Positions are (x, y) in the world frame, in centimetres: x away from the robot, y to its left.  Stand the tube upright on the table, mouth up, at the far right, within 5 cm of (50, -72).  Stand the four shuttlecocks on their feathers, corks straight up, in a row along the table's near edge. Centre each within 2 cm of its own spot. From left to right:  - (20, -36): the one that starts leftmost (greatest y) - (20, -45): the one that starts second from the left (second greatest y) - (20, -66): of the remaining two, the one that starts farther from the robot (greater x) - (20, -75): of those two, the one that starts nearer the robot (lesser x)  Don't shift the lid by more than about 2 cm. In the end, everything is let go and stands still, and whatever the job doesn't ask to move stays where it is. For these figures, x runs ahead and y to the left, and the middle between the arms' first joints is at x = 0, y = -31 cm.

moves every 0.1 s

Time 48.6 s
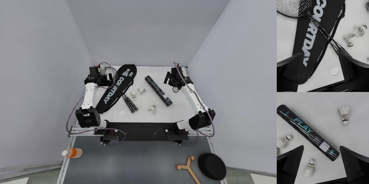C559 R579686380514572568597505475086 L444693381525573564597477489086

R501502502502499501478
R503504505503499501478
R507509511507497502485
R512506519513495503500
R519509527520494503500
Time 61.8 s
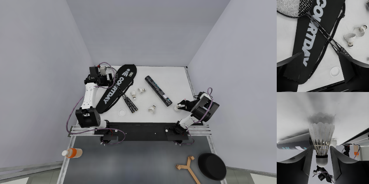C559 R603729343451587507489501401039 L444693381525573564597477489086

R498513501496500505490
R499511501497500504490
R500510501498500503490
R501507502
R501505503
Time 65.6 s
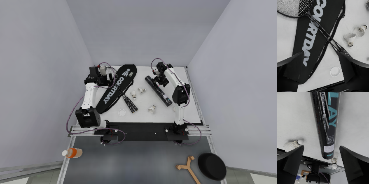C559 R561716385491600504586506551085 L444693381525573564597477489086

R500520522509495498500
R500510522510496499500
R500504521509497499500
R500502518508497499500
R500500516507497499500
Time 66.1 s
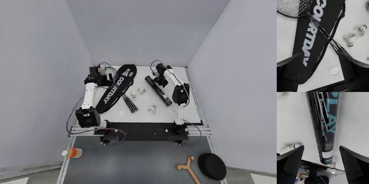C559 R561719386491599506585505552085 L444693381525573564597477489086

R501500516507497499500
R501499515507497499500
R501499515507497499500
R500499515507497499500
R501499515507497499500
R501499515507497499500
R501499515507498499500
R500499514507498499500
R500499514507498499500
R501499514507498499500
R501499514506498499500
R501499514506498499500
R501499513506498499500
R501499513506498499500
R501499513506498499500
R501499513506498499500
R500499513506498499500
R500499512506498499500
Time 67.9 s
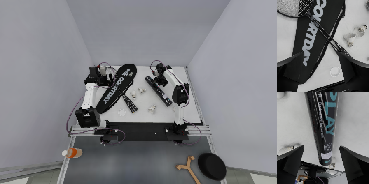C559 R561720388491599508585503553085 L444693381525573564597477489086

R500499510505498499500
R501499508504498499500
R501499507503499499500
R501499506503499499500
R500499506503499499500
R500499506
R500498506
R500499506
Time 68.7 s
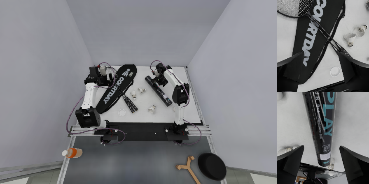C559 R562720389492599509585502553085 L444693381525573564597477489086

R500499506
R500499506
R500499506
R500499506
R500499505
R499499504
R499499503
R499499502
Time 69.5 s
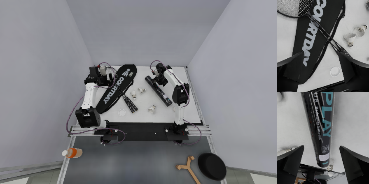C559 R562720390492599511584501554085 L444693381525573564597477489086

R499498501
R499499501
R499502502
R498505502
R497513502
R496522502500499501500
R495533501
R493538503
